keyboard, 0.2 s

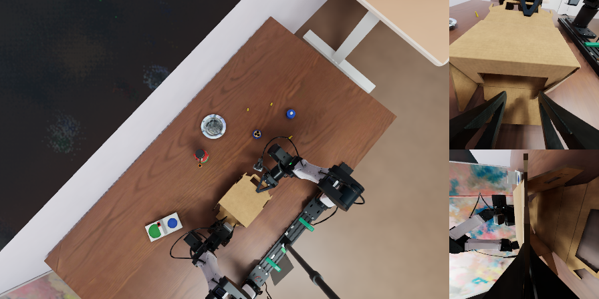R 138 1252 -7, -71 28 -64, 20 96 19, 3. L 10 1294 -152, 60 50 63, 75 -9 -65, 48. Camera 1345, -1 99 13, 100 1 0

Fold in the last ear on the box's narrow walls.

R> x3 L> a23 r16 w10 z7
